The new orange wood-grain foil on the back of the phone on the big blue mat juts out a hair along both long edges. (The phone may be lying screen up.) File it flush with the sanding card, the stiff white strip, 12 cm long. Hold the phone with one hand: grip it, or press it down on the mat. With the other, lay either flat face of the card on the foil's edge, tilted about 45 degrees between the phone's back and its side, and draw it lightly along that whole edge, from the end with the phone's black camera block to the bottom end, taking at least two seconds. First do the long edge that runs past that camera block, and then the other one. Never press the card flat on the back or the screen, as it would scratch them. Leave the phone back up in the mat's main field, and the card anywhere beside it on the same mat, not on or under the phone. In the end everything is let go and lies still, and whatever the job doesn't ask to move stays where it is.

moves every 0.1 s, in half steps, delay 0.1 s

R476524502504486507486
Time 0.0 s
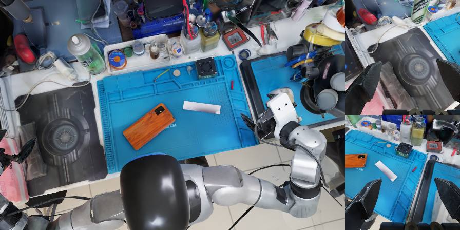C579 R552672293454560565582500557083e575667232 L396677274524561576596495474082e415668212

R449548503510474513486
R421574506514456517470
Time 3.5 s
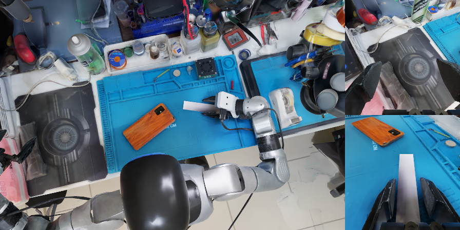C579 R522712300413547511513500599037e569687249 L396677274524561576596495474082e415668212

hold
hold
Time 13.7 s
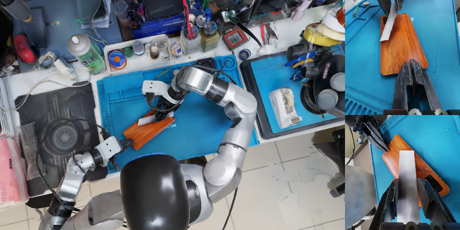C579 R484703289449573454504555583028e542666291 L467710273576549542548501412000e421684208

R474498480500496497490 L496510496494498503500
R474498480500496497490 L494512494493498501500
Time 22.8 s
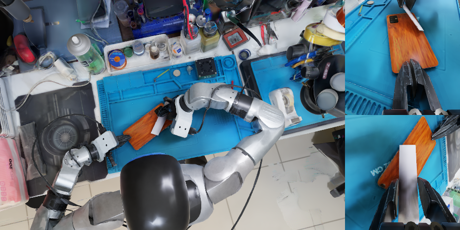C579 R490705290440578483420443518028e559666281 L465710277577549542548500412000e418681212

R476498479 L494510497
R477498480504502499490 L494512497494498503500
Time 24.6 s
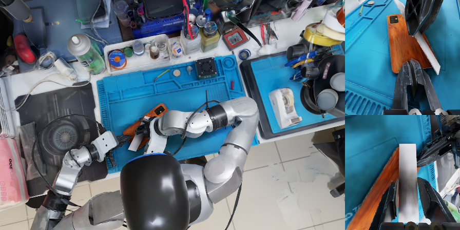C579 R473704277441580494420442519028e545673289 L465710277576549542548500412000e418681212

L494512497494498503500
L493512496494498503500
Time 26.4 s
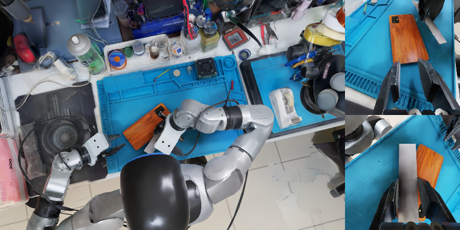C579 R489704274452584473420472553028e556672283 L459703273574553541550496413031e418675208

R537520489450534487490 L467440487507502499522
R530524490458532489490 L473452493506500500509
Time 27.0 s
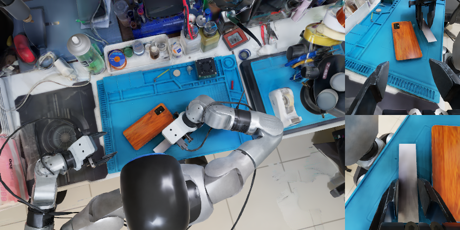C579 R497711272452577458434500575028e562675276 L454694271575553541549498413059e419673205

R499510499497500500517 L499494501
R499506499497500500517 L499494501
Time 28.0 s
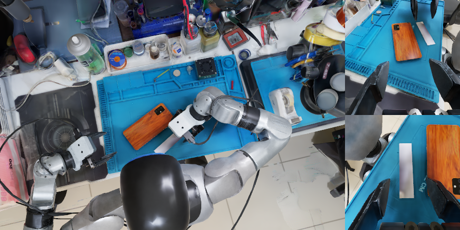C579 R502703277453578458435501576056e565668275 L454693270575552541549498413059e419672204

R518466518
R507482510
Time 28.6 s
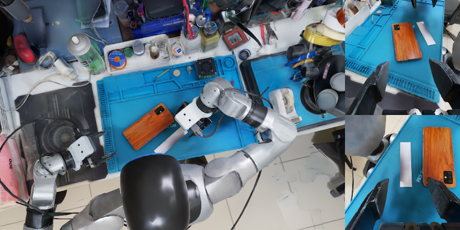C579 R506698280453577457434501575059e566666274 L454693271575552541549498413059e419671204

R499496499
hold
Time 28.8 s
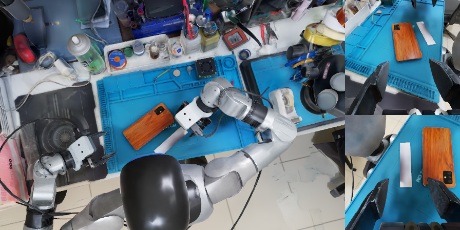C579 R505697280452576457434502575059e566666274 L454693271575552541549498413059e419671204

hold
hold
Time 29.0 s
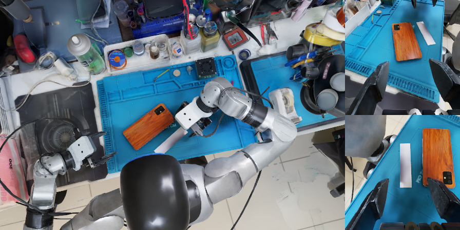C579 R505697280452576456434502575059e566666274 L454693271575552541549498413059e419671204

hold
hold
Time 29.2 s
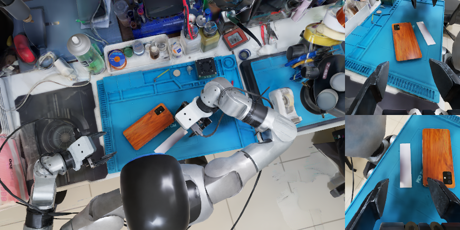C579 R505697280452576456434502575059e566666274 L454693271575552541549498413059e419671204

hold
hold
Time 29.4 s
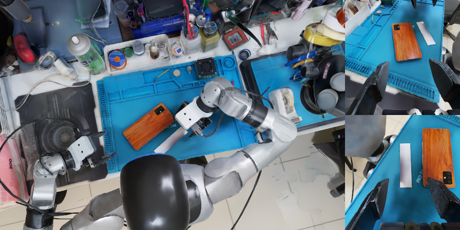C579 R505697280452576456434502575059e566665274 L454693271575552541549498413059e419671204

hold
hold
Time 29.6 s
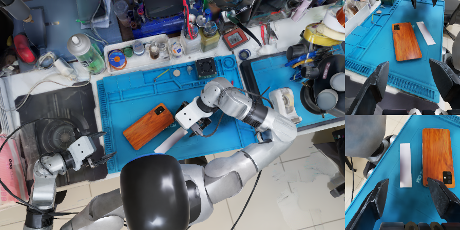C579 R505697280452576456434502575059e566665274 L454693271575552541549498413059e419671204

hold
hold
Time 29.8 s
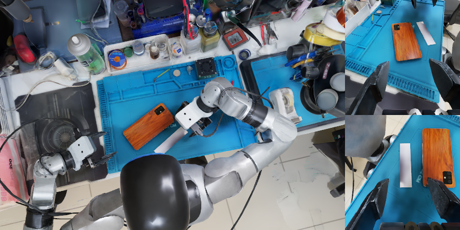C579 R505697280452576456434502575059e566665274 L454693271575552541549498413059e419671204

hold
hold
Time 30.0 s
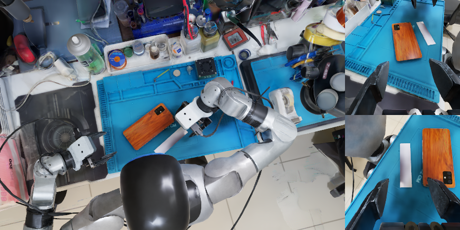C579 R505697280452576456434502575059e566665274 L454693271575552541549498413059e419671204

hold
hold
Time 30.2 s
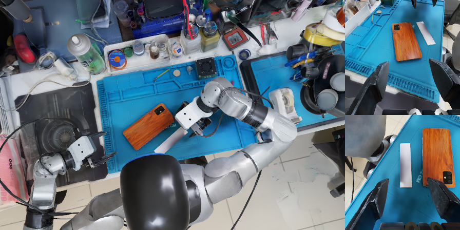C579 R505697280452576456434502575059e566665274 L454693271575552541549498413059e419671204

done
